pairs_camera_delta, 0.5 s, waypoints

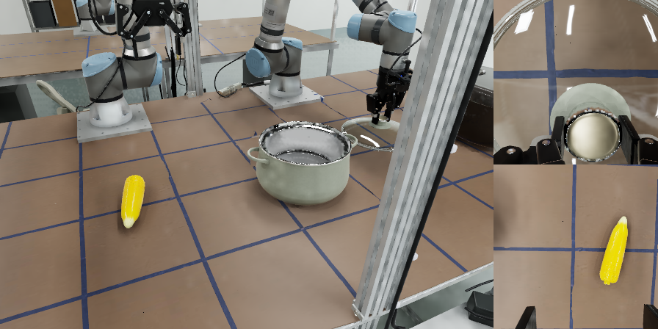R -191 -231 749, -2 88 48, -91 18 -37, 88. L 436 -147 1134, 0 85 53, -91 22 -35, 46. Camera 566, 0 -85 -53

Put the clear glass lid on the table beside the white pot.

L: position x=+0 y=+26 z=+16 rotation rx=+0.0 ry=+0.1 rz=+0.0 grip=-40
